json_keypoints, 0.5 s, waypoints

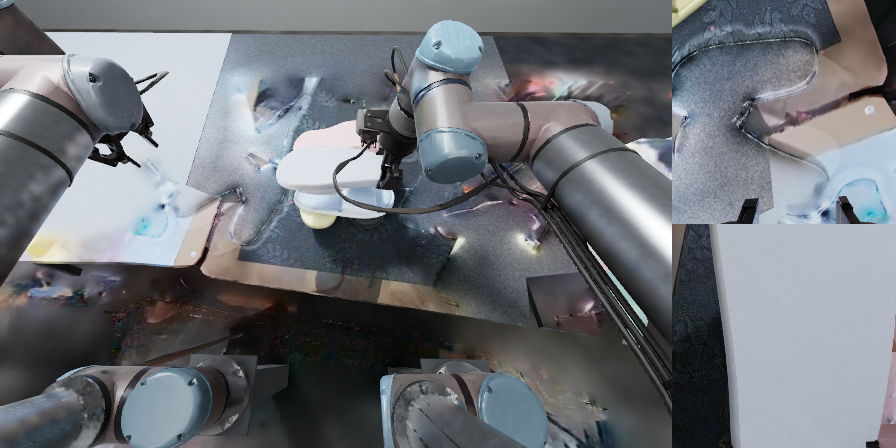R 465 -90 244, 11 15 -98, 99 -1 11, 73. L 461 419 307, 14 1 -99, -87 48 -12, 50. Camera 78 3 764, 44 1 -90, 2 -100 0
{"right": {"points": [452.6, -107.9, 361.9, 419.3, -89.6, 239.0, 511.5, -90.5, 248.9]}, "left": {"points": [444.0, 418.1, 425.8, 430.0, 436.1, 302.9, 491.2, 402.3, 311.1]}}

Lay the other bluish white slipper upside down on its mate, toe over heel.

{"right": {"points": [449.0, -106.5, 320.0, 438.2, -89.6, 198.7, 490.7, -89.5, 205.6]}, "left": {"points": [443.8, 418.2, 425.8, 430.0, 436.2, 302.8, 491.2, 402.4, 311.1]}}
